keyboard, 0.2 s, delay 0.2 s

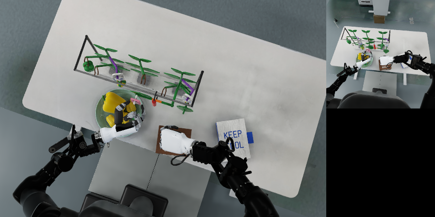R 42 1428 68, -1 100 2, -99 -1 11, 46, tips -27 111 188, -31 178 207, -38 125 157, -59 130 148, -79 136 140. L -105 1372 199, 32 0 95, 95 5 -32, 42, tips 9 110 197, 11 185 203, 23 127 151, 45 133 146, 66 138 140. Camera 1560, 0 99 13, 100 0 0

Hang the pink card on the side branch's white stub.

R> z6 L> a1 s4 z7
